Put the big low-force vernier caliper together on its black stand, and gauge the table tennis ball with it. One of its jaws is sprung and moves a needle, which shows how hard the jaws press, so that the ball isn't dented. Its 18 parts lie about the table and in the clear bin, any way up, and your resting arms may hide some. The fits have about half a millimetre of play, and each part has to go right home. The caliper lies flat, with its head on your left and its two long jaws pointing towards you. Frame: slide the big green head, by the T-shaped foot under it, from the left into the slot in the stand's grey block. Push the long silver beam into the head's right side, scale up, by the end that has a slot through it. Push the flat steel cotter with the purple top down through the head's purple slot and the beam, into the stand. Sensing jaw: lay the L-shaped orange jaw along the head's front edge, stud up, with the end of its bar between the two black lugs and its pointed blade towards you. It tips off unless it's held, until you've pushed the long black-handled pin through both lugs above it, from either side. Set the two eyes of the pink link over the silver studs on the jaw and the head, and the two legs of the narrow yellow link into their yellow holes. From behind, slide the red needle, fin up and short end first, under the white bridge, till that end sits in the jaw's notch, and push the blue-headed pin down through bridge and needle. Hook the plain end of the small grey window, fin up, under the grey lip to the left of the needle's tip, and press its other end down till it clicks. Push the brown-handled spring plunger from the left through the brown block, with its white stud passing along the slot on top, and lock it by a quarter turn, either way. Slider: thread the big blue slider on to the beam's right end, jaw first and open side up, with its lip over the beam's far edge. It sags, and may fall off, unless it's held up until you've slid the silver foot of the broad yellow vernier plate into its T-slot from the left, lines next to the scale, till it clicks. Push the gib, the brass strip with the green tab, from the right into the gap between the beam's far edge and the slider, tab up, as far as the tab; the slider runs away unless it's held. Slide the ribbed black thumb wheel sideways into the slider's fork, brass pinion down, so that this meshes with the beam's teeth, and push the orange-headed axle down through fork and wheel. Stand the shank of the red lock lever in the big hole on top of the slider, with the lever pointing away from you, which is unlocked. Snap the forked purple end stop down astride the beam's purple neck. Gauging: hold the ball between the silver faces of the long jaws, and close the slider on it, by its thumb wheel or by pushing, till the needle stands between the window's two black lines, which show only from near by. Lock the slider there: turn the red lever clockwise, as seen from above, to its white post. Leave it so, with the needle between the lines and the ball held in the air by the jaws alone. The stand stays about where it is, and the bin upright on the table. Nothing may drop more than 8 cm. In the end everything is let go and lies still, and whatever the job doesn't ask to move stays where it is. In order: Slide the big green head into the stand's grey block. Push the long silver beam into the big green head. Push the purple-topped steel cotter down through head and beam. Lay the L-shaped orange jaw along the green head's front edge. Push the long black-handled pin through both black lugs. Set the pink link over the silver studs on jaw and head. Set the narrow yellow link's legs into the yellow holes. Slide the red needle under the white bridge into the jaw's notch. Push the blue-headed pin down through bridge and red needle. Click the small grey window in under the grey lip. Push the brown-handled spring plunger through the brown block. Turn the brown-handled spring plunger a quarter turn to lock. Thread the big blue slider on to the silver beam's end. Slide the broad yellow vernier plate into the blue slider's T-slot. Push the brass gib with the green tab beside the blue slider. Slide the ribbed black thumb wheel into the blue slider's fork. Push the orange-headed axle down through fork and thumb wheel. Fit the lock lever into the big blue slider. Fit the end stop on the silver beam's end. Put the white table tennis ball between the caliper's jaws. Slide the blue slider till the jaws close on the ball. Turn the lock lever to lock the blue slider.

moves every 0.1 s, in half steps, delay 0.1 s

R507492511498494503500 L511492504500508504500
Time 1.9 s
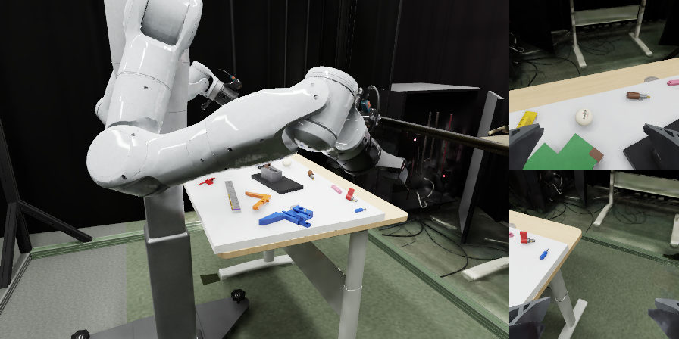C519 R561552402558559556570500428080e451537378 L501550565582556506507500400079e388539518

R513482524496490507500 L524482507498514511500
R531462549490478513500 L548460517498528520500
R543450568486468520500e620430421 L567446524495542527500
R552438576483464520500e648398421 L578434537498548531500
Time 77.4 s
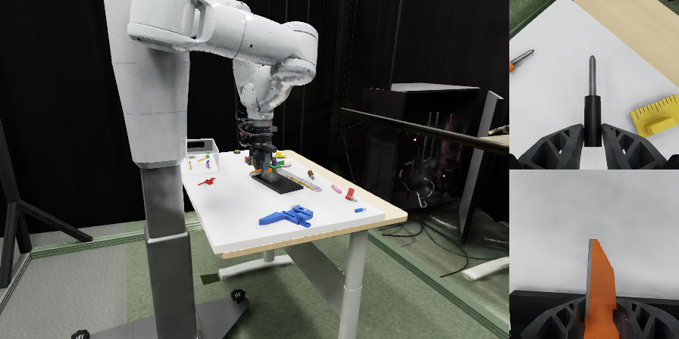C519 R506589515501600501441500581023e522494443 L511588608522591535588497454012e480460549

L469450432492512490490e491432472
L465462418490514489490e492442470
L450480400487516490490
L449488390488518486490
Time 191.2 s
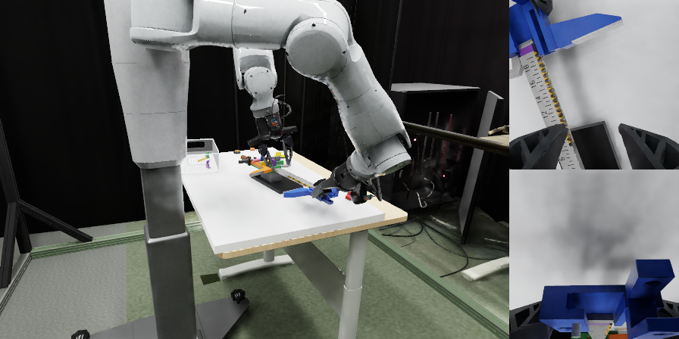C519 R549588472463569562414500448067e527487404 L519575487526596504405527482040e485451533

R496502502
R496502502
R495502504
hold
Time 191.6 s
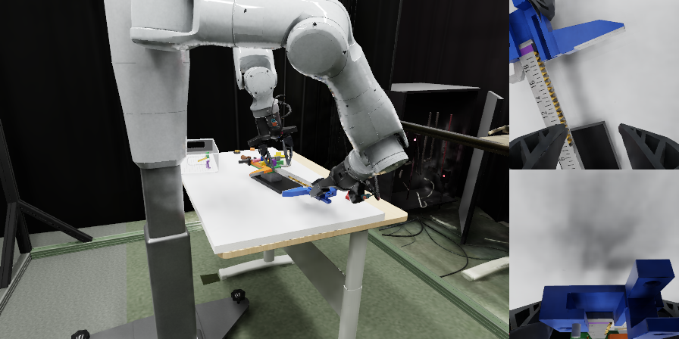C519 R548588473463569562414500448067e528486404 L519575487526596504405527482040e485451533

R497500501
hold
hold
R502502497
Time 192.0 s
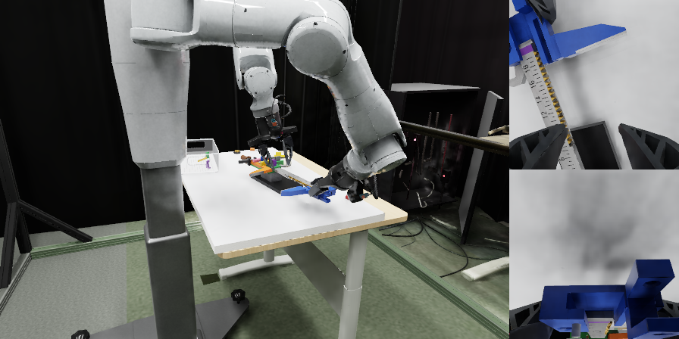C519 R547588474463569562414500448067e528486404 L519575487526596504405527482040e485451533

R502502497
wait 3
R491502511
R484500523
R476498537
R474498543
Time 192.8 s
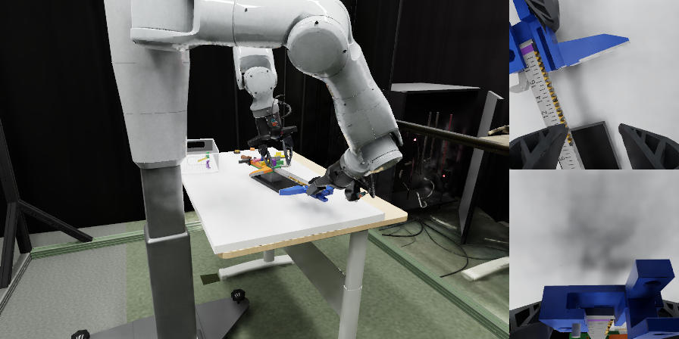C519 R546589477463569562414500449067e528485405 L519575487526596504405527482040e485451533

R469498547
R471496548
R471496548
R471496548
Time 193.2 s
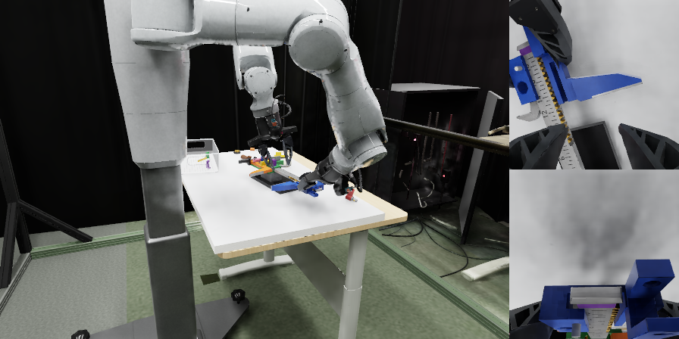C519 R540589485463569562414500449067e528484409 L519575487526596504405527482040e485451533

R469498547
R469498547
R475498538
R480498530
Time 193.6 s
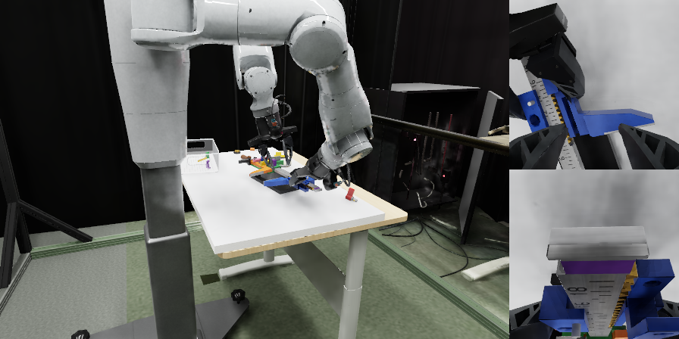C519 R535588494463569562414500448067e529484413 L519575487526596504405527482040e485451533

R491498515
R496498507
hold
hold
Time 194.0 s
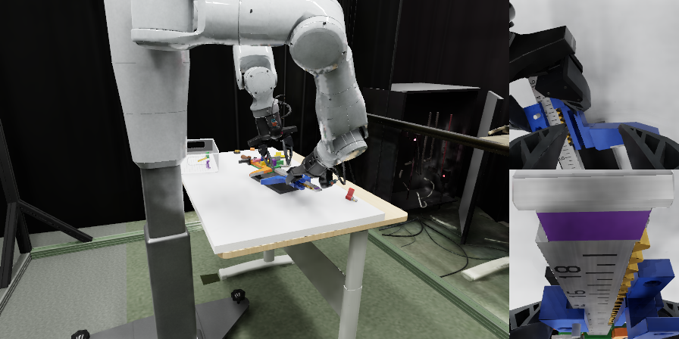C519 R533588497463569562415500448067e529484414 L519575487526596504405527482040e485451533

L501496514499496502500
L501490529497492501500
L504480563494480499486
L502476590492472498486
L504480614489466498492
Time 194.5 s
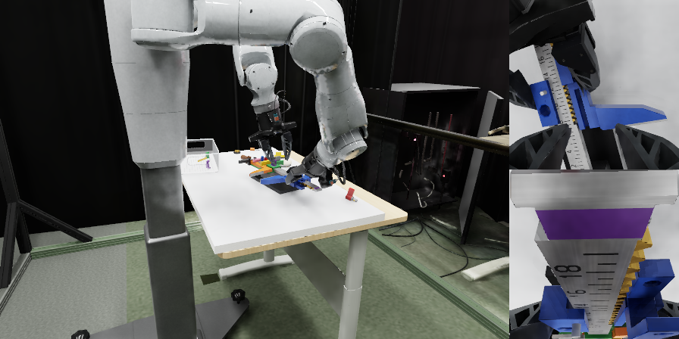C519 R533588497463569562415500448067e529484414 L520572496526597504408526472031e481449540

L502488625488464500500e437478574
L502494632489462498500e436484567
L504498633489462498500
L504500633489460498500
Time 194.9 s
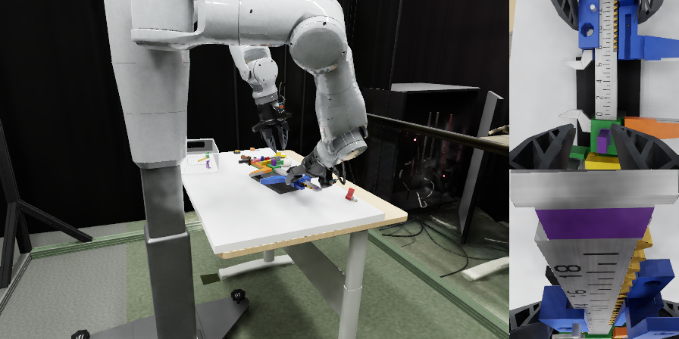C519 R533588497463569562415500448067e529484414 L520570521525597502418523447027e468445555

L506500634489460498500
L505500631489460498500
L506498634489460498500
L504498633487460499500
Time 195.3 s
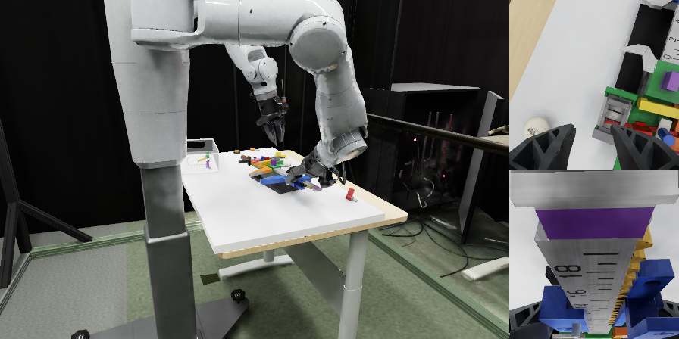C519 R533588497463569562415500448067e529484414 L521570547525597501437517425027e456447565

L507498635489460498500
L507502632489462498500
L504504629489462498500
L501518619491464499500
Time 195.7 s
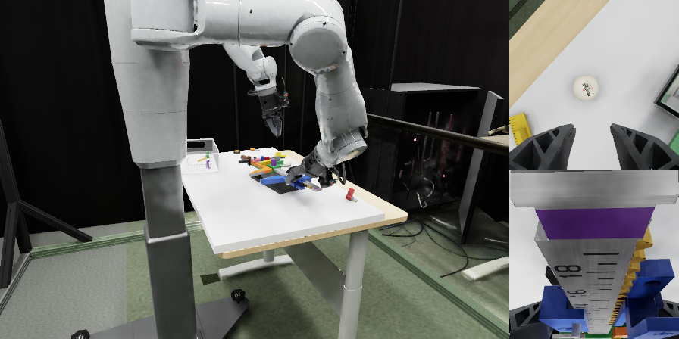C519 R533588497463569562415500448067e529484414 L523570574526597499460510409027e450451571

L501528608493470500500
L499546591492474502500
L503558581493476500500
L500564566496482500500
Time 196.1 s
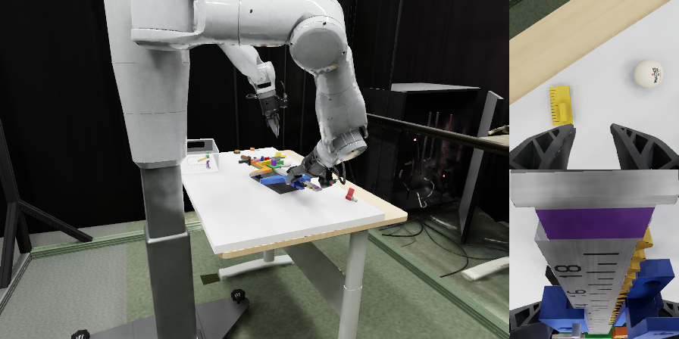C519 R533588497463569562415500448067e529484414 L523576594526597498480503402027e451460573

L500562551497486501500
L501546529499492502500
L502534513
L503516502
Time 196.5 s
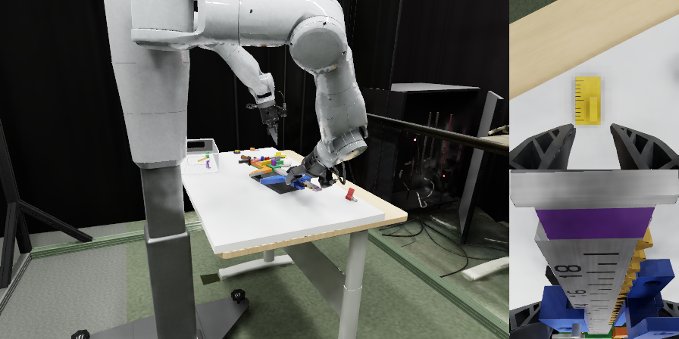C519 R533588497463569562415500448067e529484414 L523586603526597499489502401027e456470573

L501508498
hold
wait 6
L503514499498498499500
L507528500
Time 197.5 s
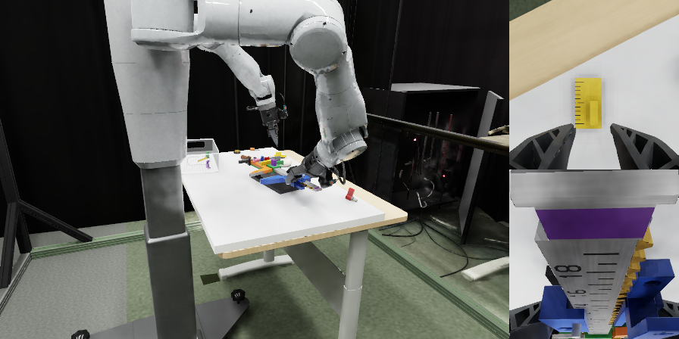C519 R533588497463569562415500448067e529484414 L524588603526597499489501401027e457472572

L508542498
L510546499
L505536499
L502524501
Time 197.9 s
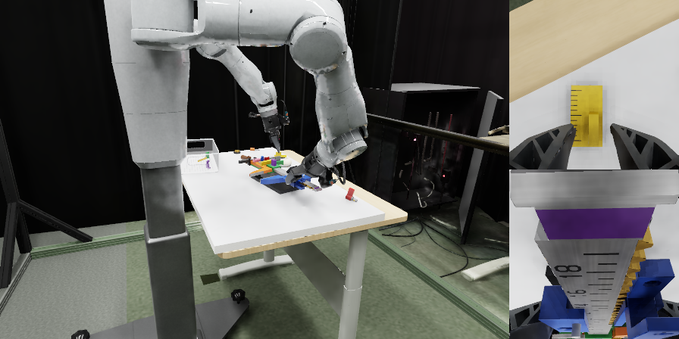C519 R533588497463569562415500448067e529484414 L526596603526597498490501401027e460479570

L502510501500498500489
L500504500500498500489
L500500500500500500494
hold
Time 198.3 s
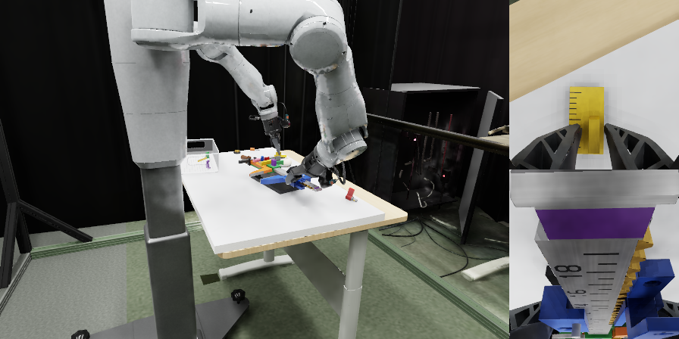C519 R533588497463569562415500448067e529484414 L527598603526596498490501400017e461481570

hold
hold
L497502501499500502483
L497502501499500502483
L500500500502500501494
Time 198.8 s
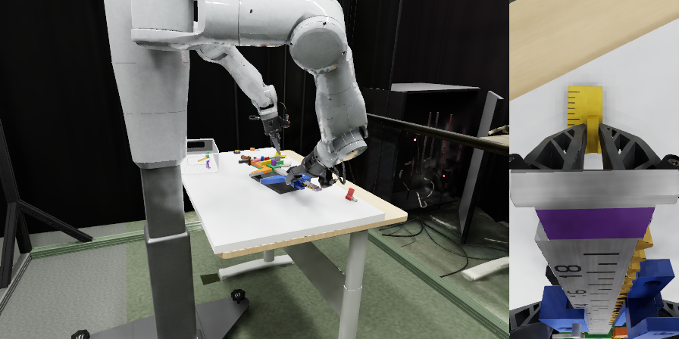C519 R533588497463569562415500448067e529484414 L526598603526597498490500400007e462481569

L500500500502500501494
L498500499500500500494
hold
hold
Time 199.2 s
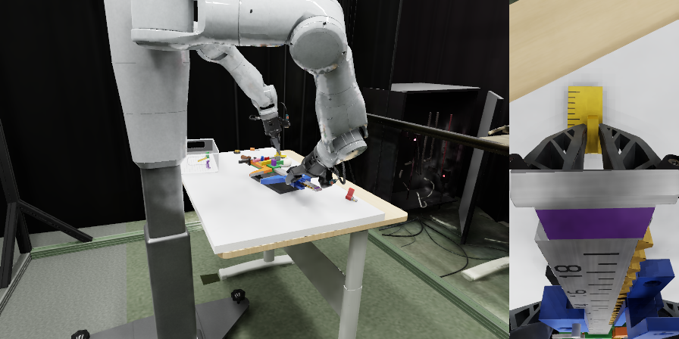C519 R533588497463569562415500448067e529484414 L527598603526597498490501400007e462481569

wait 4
L500484500
L498468499
L501432487500504500494
L499406471500508500494
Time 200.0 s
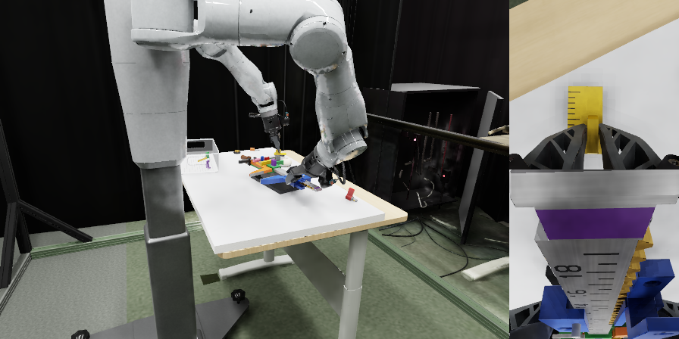C519 R533588497463569562415500448067e529484414 L525592602525597498489501401007e459475571

L505398461501512498494
L502406454500514500494
L497424442500516500494
L497436435500518500494
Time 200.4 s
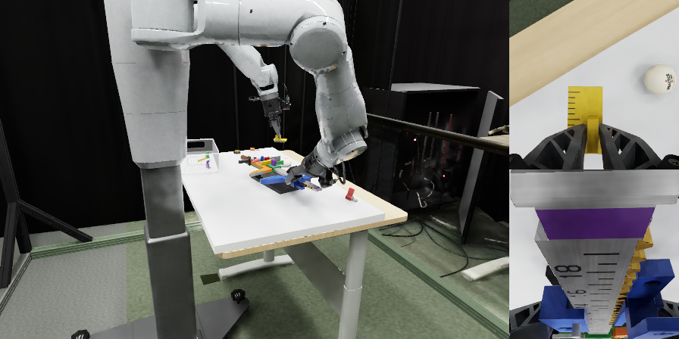C519 R533588497463569562415500448067e529484414 L525575594524597496481501402007e454461572

L493458419501522503494
L493472412502526501494
L489486391501532503494
L490494377499534502494
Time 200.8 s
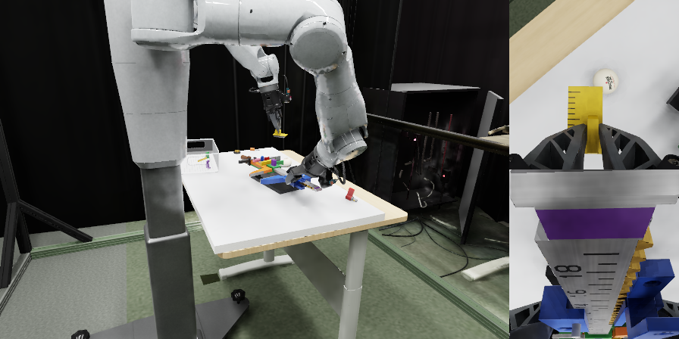C519 R533588497463569562415500448067e529484414 L523568577522597493464502407007e450452571

L490496366499538502494
L488496365499538502494e528470473
L489496363500538500494
L485498365500540500494
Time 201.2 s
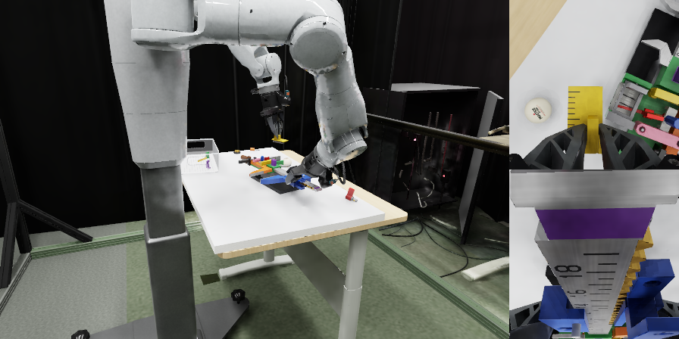C519 R533588497463569562415500448067e529484414 L521567547518598488439501421007e455447566

L484504367497538501494
L486512372497536501494
L487532390498532499494
L489544405498528499494
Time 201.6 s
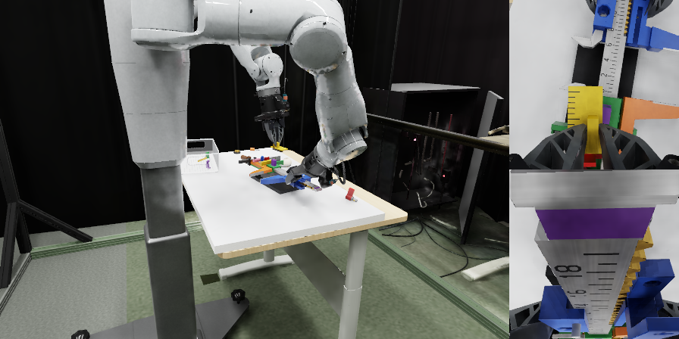C519 R533588497463569562415500448067e529484414 L518569525515597483422501437007e462446561

L488556430497518501494
L494562448497512501494
L499550474499506502493
L503534488
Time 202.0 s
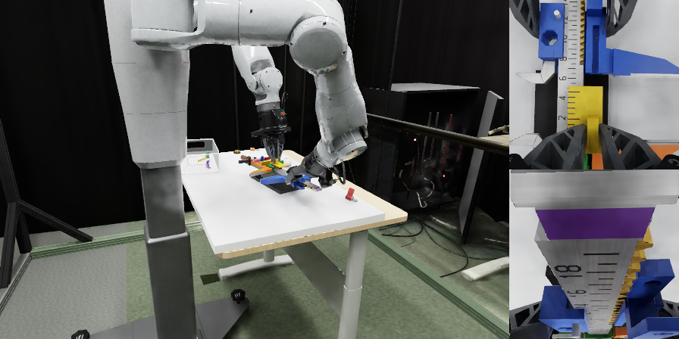C519 R533588497463569562415500448067e529484414 L517580512513597480415501447007e471452556

L505516496
L502506497
L504500498
hold
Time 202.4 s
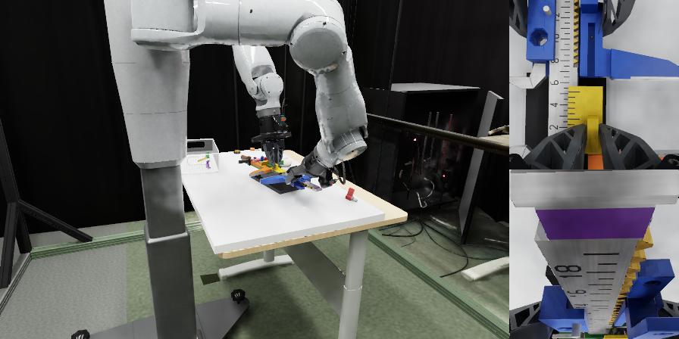C519 R533588497463569562415500448067e529484414 L517583511513597480415500447007e473455555

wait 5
L502504497498500499493
L502508492495500497493
L504508493
L502504497
L505502496
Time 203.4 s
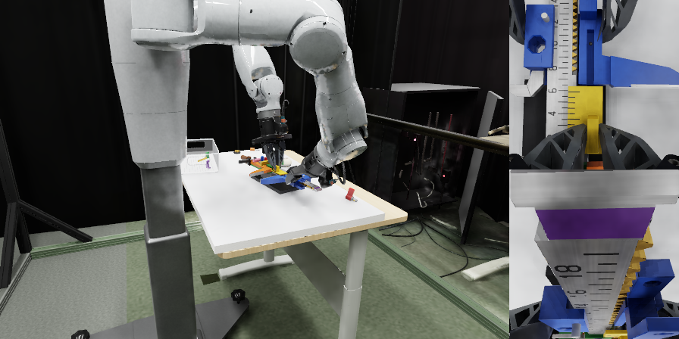C519 R533588497463569562415500448067e529484414 L518584509514596478415500448008e474456555

L504502493
L506502494
L505502496
L503500495
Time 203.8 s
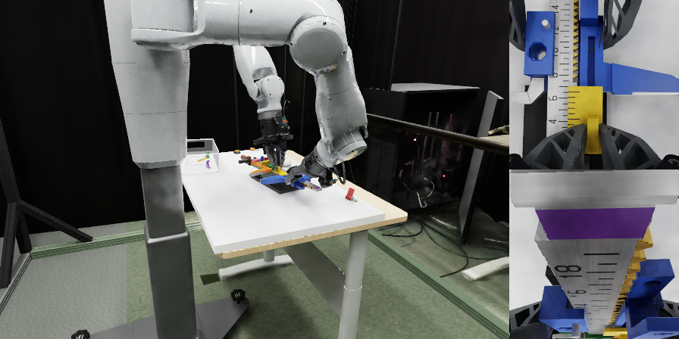C519 R533588497463569562415500448067e529484414 L519584508514596477415500448008e475457555

L503500495
L504500493
L503502495
L508500491
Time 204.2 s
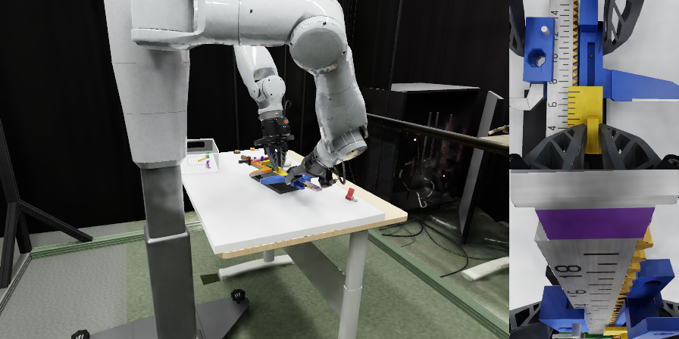C519 R533588497463569562415500448067e529484414 L519584507514596478415500448008e475457554

L510500487
L512500484
L511500481
L511500481
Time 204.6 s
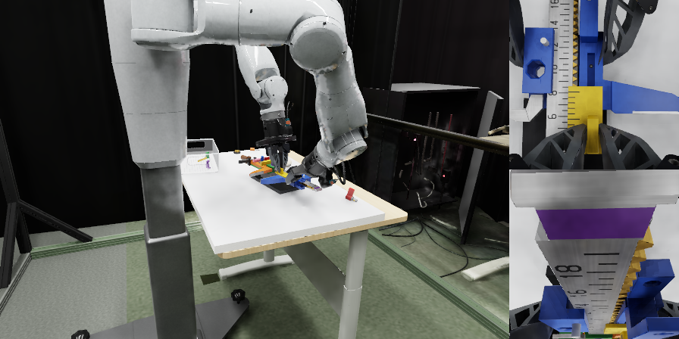C519 R533588497463569562414500448067e529484414 L521584504514597478415500447008e477458552

L511500481
L510500483
L510500483
L511500481
